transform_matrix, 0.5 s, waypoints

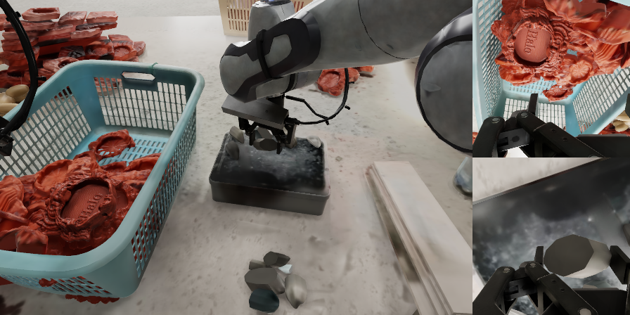R 622 -72 150, 2 -4 -100, 52 85 -2, 69. L 344 366 390, 47 1 -88, -2 100 0, 88. Camera -4 36 672, 75 -4 -66, -5 -100 0
right matrix: -0.855 0.519 0.019 0.622 0.518 0.855 -0.037 -0.072 -0.035 -0.022 -0.999 0.150; gripper: 0.069
left matrix: -0.883 -0.017 0.469 0.344 -0.015 1.000 0.009 0.366 -0.469 0.001 -0.883 0.390; gripper: 0.088

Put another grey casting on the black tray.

right matrix: -0.705 0.709 -0.001 0.657 0.709 0.705 0.001 -0.066 0.002 0.000 -1.000 0.114; gripper: 0.029
